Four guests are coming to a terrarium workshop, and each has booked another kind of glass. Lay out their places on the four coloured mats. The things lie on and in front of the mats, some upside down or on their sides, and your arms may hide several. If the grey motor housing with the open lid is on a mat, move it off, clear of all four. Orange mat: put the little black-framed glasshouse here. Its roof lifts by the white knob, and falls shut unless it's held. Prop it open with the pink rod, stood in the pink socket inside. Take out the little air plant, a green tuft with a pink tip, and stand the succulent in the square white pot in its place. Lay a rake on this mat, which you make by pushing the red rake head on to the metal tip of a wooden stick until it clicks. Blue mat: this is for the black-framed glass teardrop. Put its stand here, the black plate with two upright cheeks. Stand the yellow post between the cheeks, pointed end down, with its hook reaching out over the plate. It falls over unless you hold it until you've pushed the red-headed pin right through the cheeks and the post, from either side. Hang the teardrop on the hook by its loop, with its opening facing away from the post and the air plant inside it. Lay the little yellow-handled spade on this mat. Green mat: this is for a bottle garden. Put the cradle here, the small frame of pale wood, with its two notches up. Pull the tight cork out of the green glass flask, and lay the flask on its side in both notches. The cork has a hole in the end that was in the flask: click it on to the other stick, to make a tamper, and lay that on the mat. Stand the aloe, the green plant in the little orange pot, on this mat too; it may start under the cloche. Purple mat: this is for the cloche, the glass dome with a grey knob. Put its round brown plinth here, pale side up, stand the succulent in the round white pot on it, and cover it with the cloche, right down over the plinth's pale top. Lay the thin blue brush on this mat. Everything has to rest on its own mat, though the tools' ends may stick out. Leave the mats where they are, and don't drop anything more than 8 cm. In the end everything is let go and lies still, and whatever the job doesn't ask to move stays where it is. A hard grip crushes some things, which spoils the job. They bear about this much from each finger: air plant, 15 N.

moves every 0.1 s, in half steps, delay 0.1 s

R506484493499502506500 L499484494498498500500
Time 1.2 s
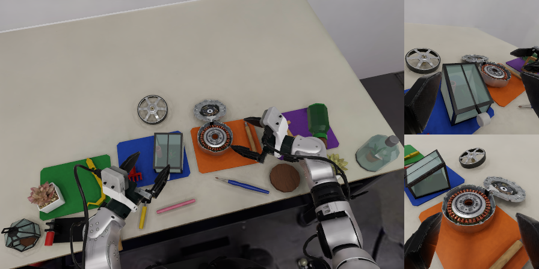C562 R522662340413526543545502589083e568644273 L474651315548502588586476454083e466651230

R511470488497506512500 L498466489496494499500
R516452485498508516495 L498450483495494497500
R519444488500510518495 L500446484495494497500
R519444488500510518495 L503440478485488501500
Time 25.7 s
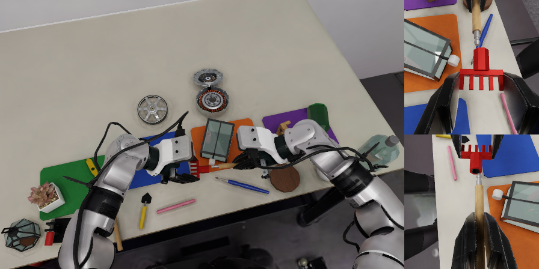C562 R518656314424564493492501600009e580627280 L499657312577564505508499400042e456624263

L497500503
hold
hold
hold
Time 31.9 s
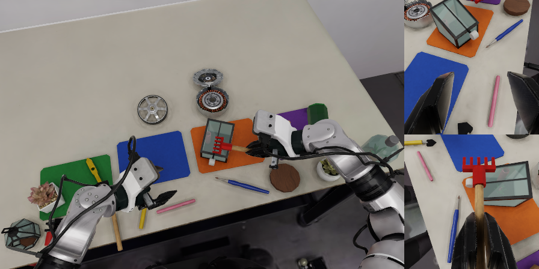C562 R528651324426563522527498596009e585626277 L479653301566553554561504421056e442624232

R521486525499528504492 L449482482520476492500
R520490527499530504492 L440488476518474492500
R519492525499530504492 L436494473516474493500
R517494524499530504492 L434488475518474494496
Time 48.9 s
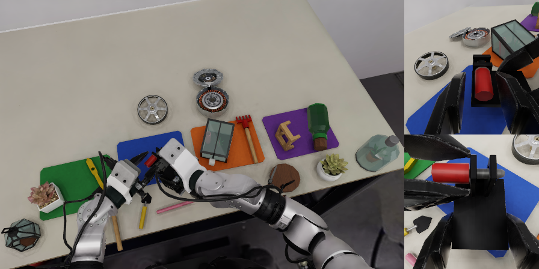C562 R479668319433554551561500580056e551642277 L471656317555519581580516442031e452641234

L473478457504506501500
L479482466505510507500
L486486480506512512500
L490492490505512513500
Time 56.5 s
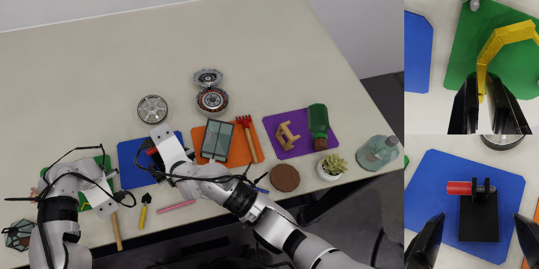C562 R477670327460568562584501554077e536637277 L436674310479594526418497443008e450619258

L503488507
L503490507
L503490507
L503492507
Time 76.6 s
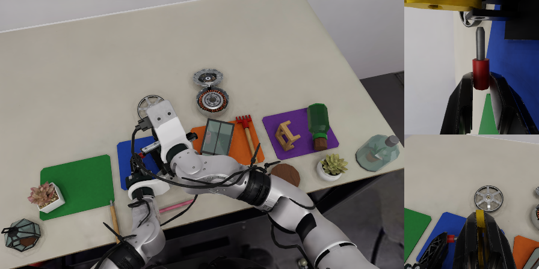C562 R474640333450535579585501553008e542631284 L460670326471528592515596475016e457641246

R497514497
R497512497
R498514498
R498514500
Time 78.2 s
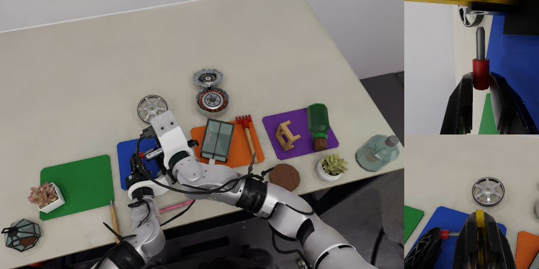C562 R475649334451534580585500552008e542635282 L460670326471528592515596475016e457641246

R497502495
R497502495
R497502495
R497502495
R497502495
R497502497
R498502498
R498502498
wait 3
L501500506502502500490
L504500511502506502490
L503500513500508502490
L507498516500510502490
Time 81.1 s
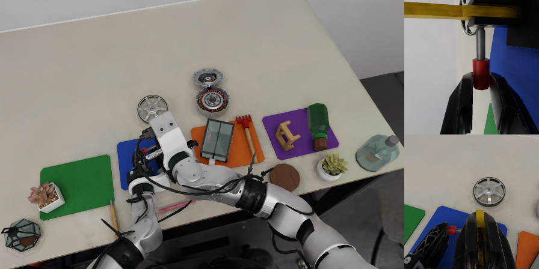C562 R475649333450534580585500553008e542635282 L461669329477527593514596475016e457640248

R502496502 L511502505
R502498502 L511500507
R502498502 L513500507
L513500507
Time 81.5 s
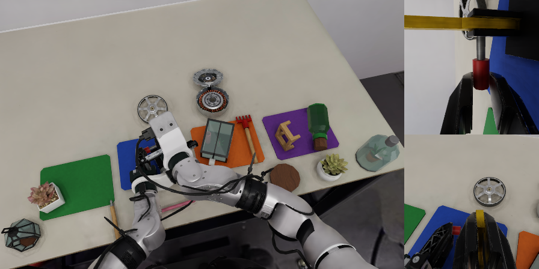C562 R474649333450534580585500553008e542635282 L463670330477528593514596475016e458641249

L509500506
L509500506
L511498507
L509498506
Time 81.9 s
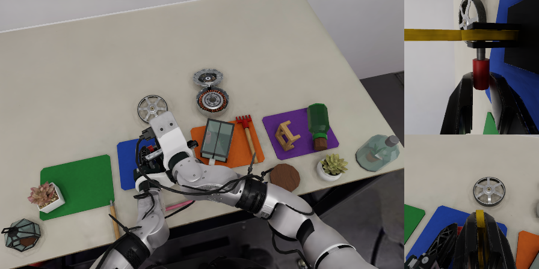C562 R475649333450534580585500553008e542635282 L465670331477528593515596475016e459641250

L509498506
L511498507
L510498509
L509498506
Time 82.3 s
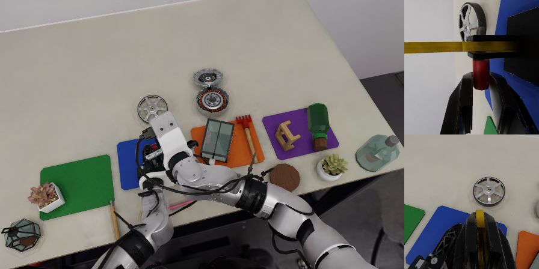C562 R475649333451534580585500552008e542635282 L467670332477528593515596475016e461641252

L505500505
L503500503
hold
R497498497
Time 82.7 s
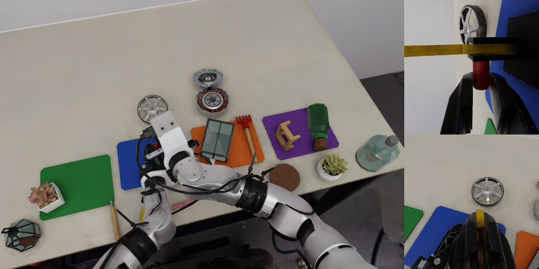C562 R475649334451534580585500552008e542635282 L468670333477528593515596475016e462641252

R497498497
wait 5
R498498500502500500516 L502498500500502500516
R498498500502500500516 L502500500500502500516
R502498502502500500512 L502498500500502500513
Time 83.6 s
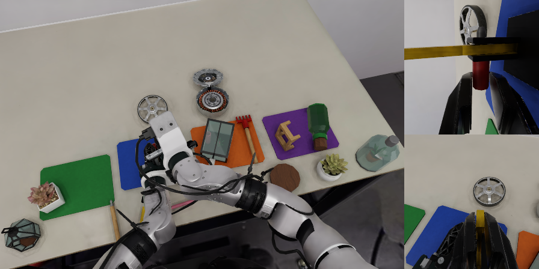C562 R473648332449534579584501554021e542635282 L468670333477528593514596475029e462641252

R510502509
R507502506
R505502505
R505502505
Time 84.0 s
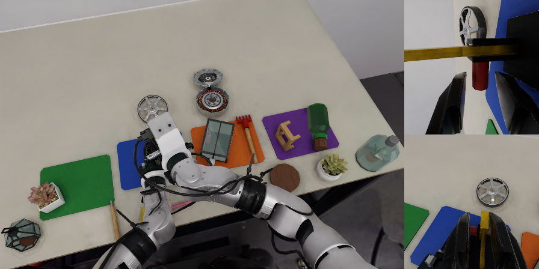C562 R473648332449534579584501554022e542635282 L468670333478528593514596475030e462641252

R503502503
R503502503
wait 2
R505494495 L503498486
R510488490 L506494473
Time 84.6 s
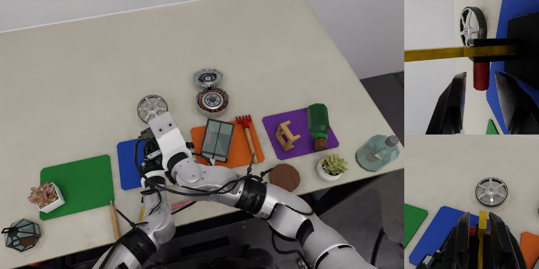C562 R474648333450534579585500553022e542635282 L468669333478527594514596475030e461641251

R510482482 L510492463
R509480479 L512492464
R511478480 L512490464
R512480482500500500500 L511492461
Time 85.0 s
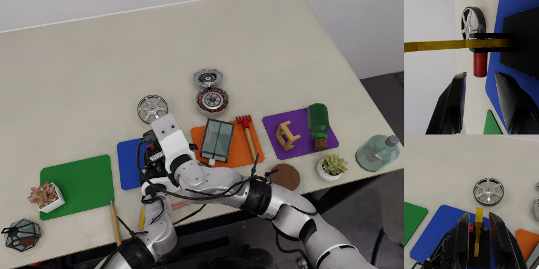C562 R476645330450534580585499553022e544635282 L469668327478527594514596475030e459642248

R510478482 L508490457501496496500
R512480482 L505490452502496492500
R530470476503492495505 L495484443503490480507
R550462470507486489505 L483480439505486470507
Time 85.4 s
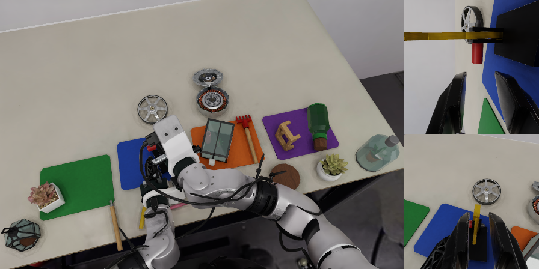C562 R479642327450533580584497554024e548635283 L470666318477529593519595475033e457643243

R543466473507486489500 L486478454504488474500
R544470471507478487509 L479482458504488472506
R557472476509476486508 L474486453505486470506
R555476482509478486505 L475492457504488472500
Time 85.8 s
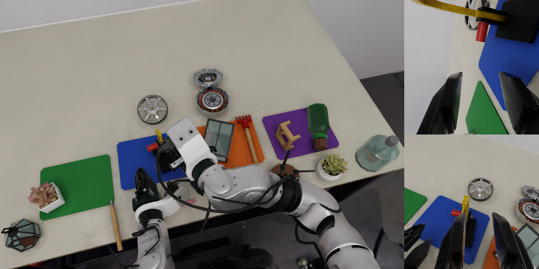C562 R490637324446533577578485561034e558632285 L466664309473532591536591479041e455643233

R552486477509474488509 L470484460507488471507
R562496481512470484509 L459486454506486466506
R552498489511480488505 L468490462506490473500
R544504487515478489505 L463486465509490471507
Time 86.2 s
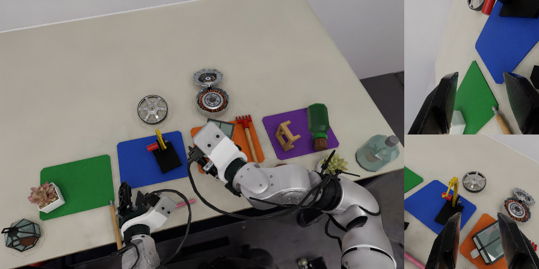C562 R501636321439535571566474570042e572628283 L459662301471534589552584485047e454642222

R549518491517474488505 L454488461508488467507
R549514499517482488500 L461492464506488473500
R536518496519480490505 L460486468509488471510
R536528494521478488500 L454490459507488469509
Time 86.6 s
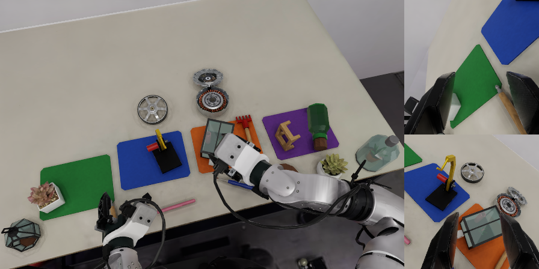C562 R509641319431535564552463577049e584625277 L451661294470536588567574493060e455639211

R541530501519484488500 L458494462504490472505
R531528499522482486500 L455488463507490471510
R533538499524480485500 L446492457505488468509
R533538501520484484500 L451498456504488472505
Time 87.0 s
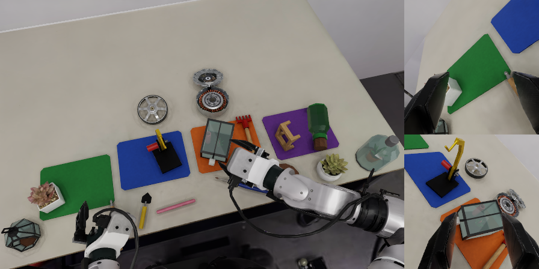C562 R515648319428534560540450577050e590624271 L443660287470539587579562499071e457636203

R527538500522484485500 L448494457506486473507
R525544498522484483500 L443496452505486468507
R529544498520488484500 L447498453502486472500
R525546498521486482500 L443496452505486470500
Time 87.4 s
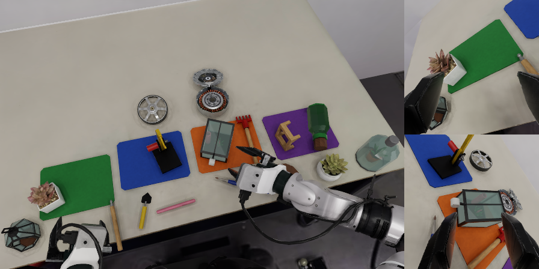C562 R519654318426533558529439573050e592624268 L435659281470541586586550506078e460633198

R526550496521484480500 L440500447505486468500
R523548497519486482500 L444502448505486470500
R515530497511492488500 L439502451505486470500
R508514500503498495500 L434508450506484466500
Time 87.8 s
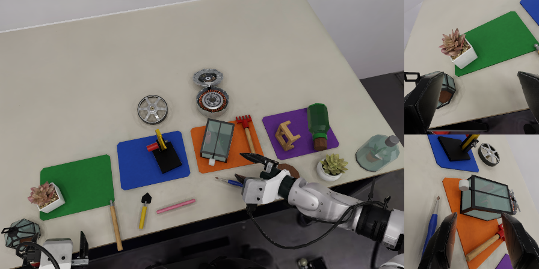C562 R522661317424534555517429568050e592625267 L425659274472543586593533514078e461632195

R506506499 L440510456502484472500
R506504501 L439512463504484472500
R506504501 L441514470504486472500
R506504501 L439518470502484472500
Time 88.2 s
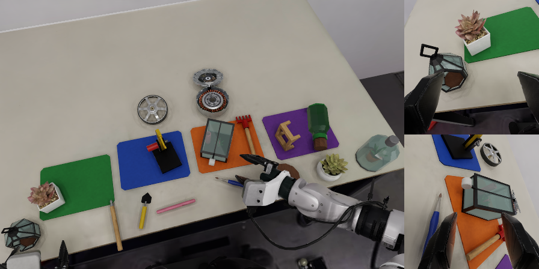C562 R522662317424535555517429568050e592625267 L417661270473545585596519520078e460632196

R506502501 L461512475500488482500
R503500503 L468514480500490484500
R503500503 L471514485502492484500
L466514486502492484500
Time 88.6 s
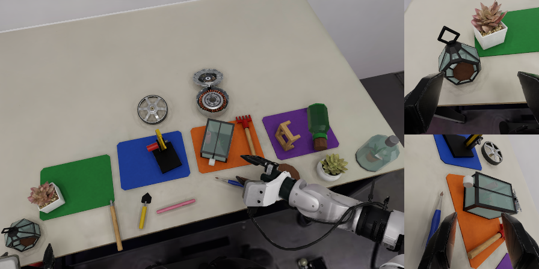C562 R522662317424535555517429568050e592625267 L410663268474547584596509525078e457633200

L471514485501492486500
L476512486500492490500
L480512487500492490500
L482510488500494490500
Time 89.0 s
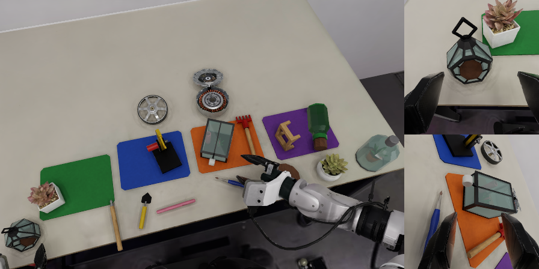C562 R522662317425535555517429568050e592625267 L407665268474548584596503528078e455634203

L480510487500494490500
L482510488498494491500
L489506487499496494500
L494504488
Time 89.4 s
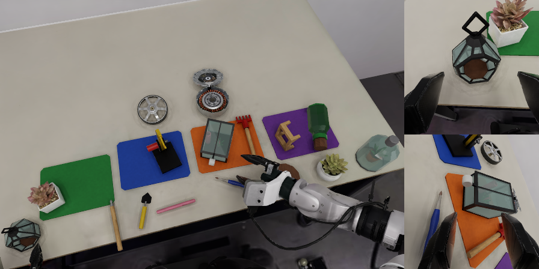C562 R522662317425535555517429568050e592625267 L405666268474549583596500529078e454634204

L496502489
L496500491
L496500491
L495498493
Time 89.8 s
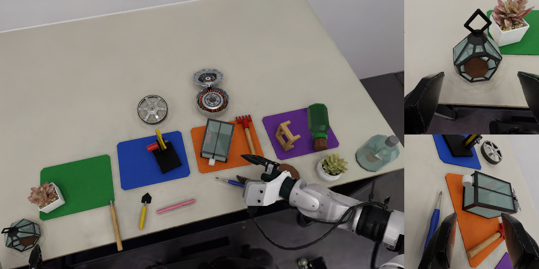C562 R522662317425535555517429568050e592625267 L404666268475549583596499530078e454633204

L497498495
L497498495
hold
hold
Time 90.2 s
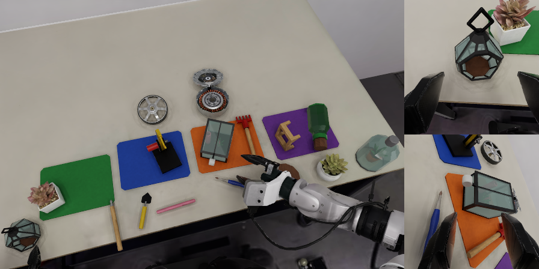C562 R522662317425535555517429568050e592625267 L404666267474549583595499530078e454634205

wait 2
L495516521500488500500
L490530545500478500500
L487540555498478500500
L489542549494486499500
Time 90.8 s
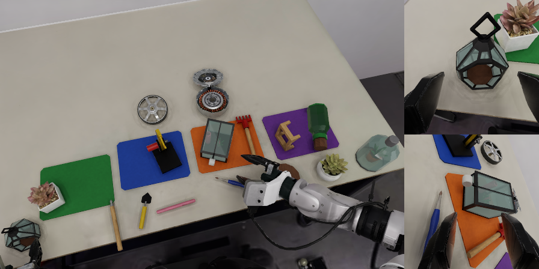C562 R522662317425535555517429568050e592625267 L403668274467547582592498539078e454636208

L490534524492492498500
L492532519492498498500
L491528521
L494520519
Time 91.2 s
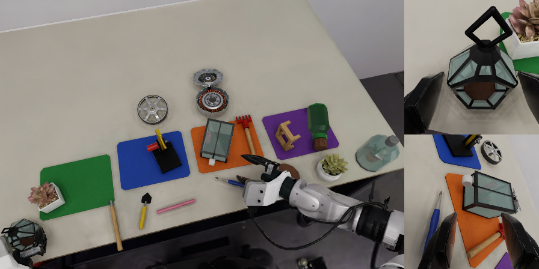C562 R522662317425535555517429568050e592625267 L400673279464549580591498542078e453638214

L498512508
L503506503
L503502507500502502460
L503502507500502502460
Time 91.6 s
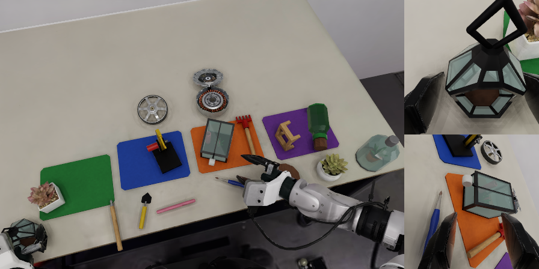C562 R522662317425535555517429568050e592625267 L400674279464550579591498542065e452639216

L503502507500502502460
L503502505500502502460
L503502503500500500460
L504502501500500500460
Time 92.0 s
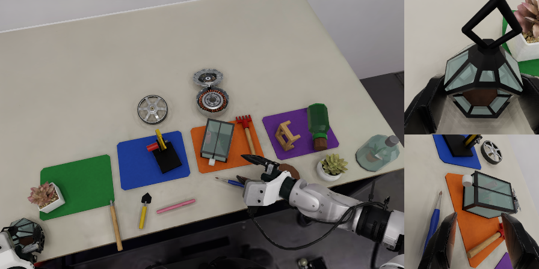C562 R522662317425535555517429568050e592625267 L400674279464549579591499541064e452639216

L504496501
L502488500
L502470500
L498450500
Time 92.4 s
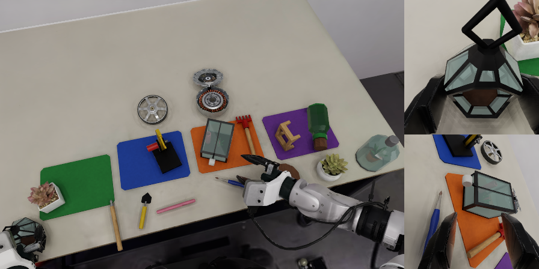C562 R522662317425535555517429568050e592625267 L401673279465551578591499541064e452638215

L498454502
L497470503
L497486503
L496490501
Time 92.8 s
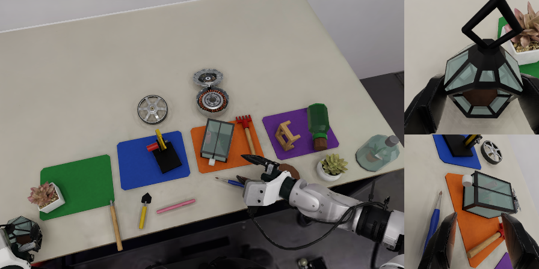C562 R522662317425535555517429568050e592625267 L401669279465551579591499541064e451637214

L496490501
L496488501
L496490501
L498494502
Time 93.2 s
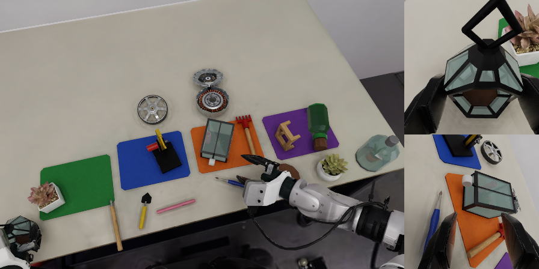C562 R522662317425535555517429568050e592625267 L400668279465550579591499541064e451637213

hold
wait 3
L535470500491500496490
L572442498481502494490
L606426510477508491490
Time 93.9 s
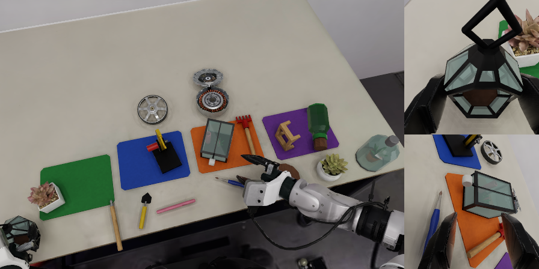C562 R522662317425535555517429568050e592625267 L407662279465555576591501542064e451635212

L616428522479510491490
L605450526485510494490
L593470525487510495490
L581482525489508495490
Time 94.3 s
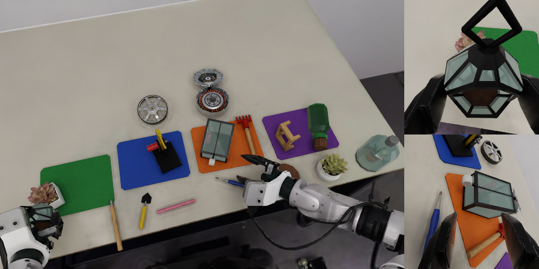C562 R522662317425535555517429568050e592625267 L422652284470560574593501537064e450634213

L554494514491506496490
L556502517493506496490e494500519
L558506524494506499490e494496519
L579500541497510495490
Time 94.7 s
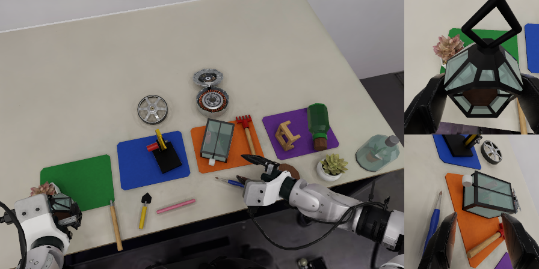C562 R522662317425535555517429568050e592625267 L431650288472563573594503534064e449636219

L559502530497508495490
L562510526497506495490
L566514527e499502522
L581510539499506496490e500504535
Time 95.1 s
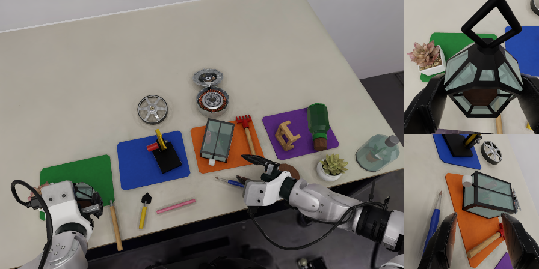C562 R522662317425535555517429568050e592625267 L443649295475562574595502531064e448636225

L559510528
L562516526
L566518527498500500490
L582518535
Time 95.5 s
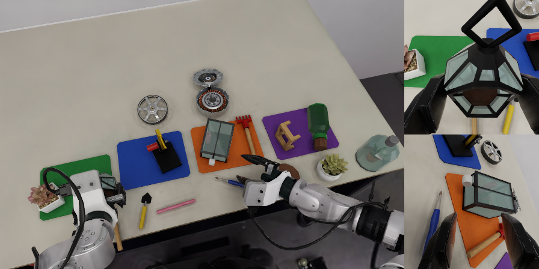C562 R522662317425535555517429568050e592625267 L454650300476562574595501530064e450638231

L560516524500502500490
L559518522500500500490
L560520526503496503490
L578520534e544528543
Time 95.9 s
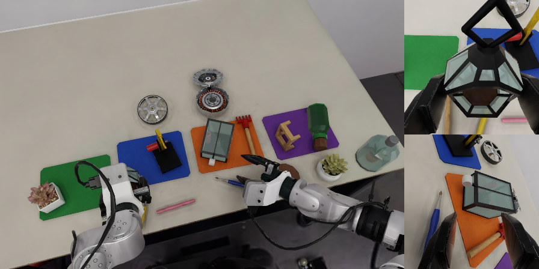C562 R522662317425535555517429568050e592625267 L464652304477562575595499530064e454642236

L554516523e528516529
L555518521505496503490
L561524522507494504490
L570524526510492502490
